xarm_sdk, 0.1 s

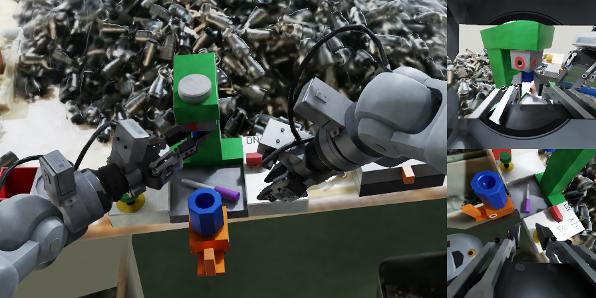R 621 -60 79, 33 50 -80, 89 -45 9, 33. L 691 32 144, 55 -83 -3, -83 -55 0, 25. Camera -4 -1 850, 68 0 -73, -8 -99 -7
right.set_servo_cartesian([621.2, -60.3, 79.5, 173.9, -36.4, 66.5])
right.set_gripper_position(283)
left.set_servo_cartesian([690.6, 31.7, 144.4, -178.8, -88.1, -57.6])
left.set_gripper_position(214)

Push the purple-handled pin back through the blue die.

right.set_servo_cartesian([638.2, -38.4, 75.7, 178.5, -37.9, 61.7])
right.set_gripper_position(278)
left.set_servo_cartesian([691.6, 31.4, 166.0, -102.4, -89.2, -134.1])
left.set_gripper_position(0)
